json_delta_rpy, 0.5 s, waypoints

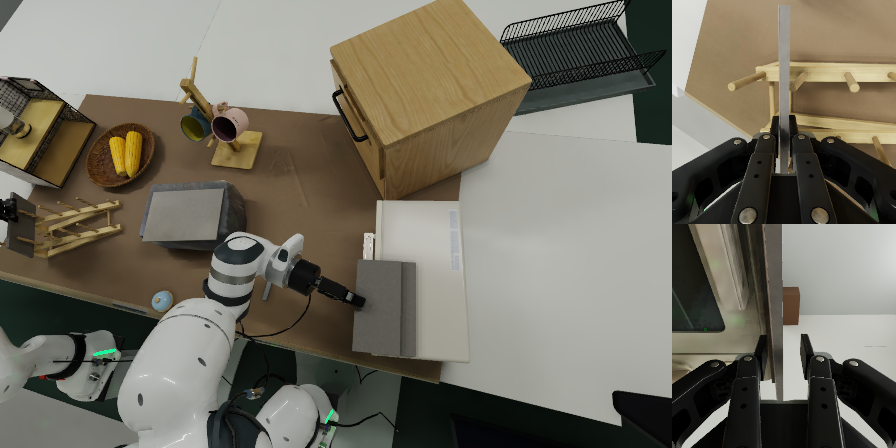R 314 -518 218, -23 -97 1, 0 1 100, 33. L 362 597 165, -13 24 -96, 48 -84 -27, 12. Camera 255 -583 921, 30 20 -93, 20 -97 -15

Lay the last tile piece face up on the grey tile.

{"right": {"position": {"x": -5.9, "y": 39.5, "z": -3.4}, "rotation": {"roll": 5.9, "pitch": 0.0, "yaw": 0.6}, "grip": 0.39}, "left": {"position": {"x": 1.8, "y": -3.4, "z": 29.4}, "rotation": {"roll": 0.0, "pitch": 0.5, "yaw": 0.0}, "grip": 0.00}}
